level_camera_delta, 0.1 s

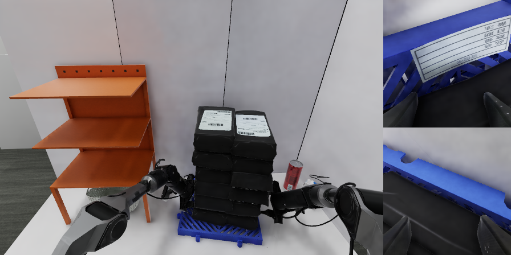R 269 605 542, -43 73 53, -14 52 -84, 59. L 11 626 586, 48 84 26, 23 -41 88, 58. Camera 683, 0 45 89, 100 1 0

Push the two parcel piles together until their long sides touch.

R521502500500504496501 L480496513500493500501
